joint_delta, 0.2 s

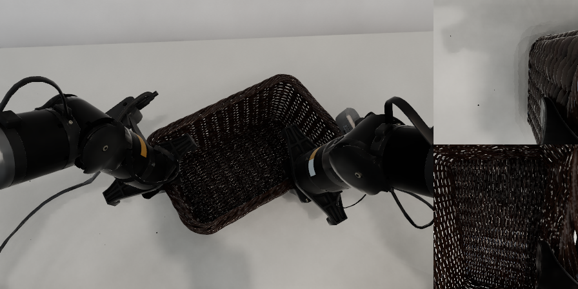R joints 42 89 -40 -1 26 103, 240 -108 79, 26 21 -94, -85 -42 -33, 12. L joints -39 91 -48 -2 34 -66, 244 83 89, 19 -25 -95, 44 -84 31, 12. Camera 7 -10 606, 50 4 -87, -2 -100 -5

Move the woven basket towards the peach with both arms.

R502496507495489485493 L506514510504500493493
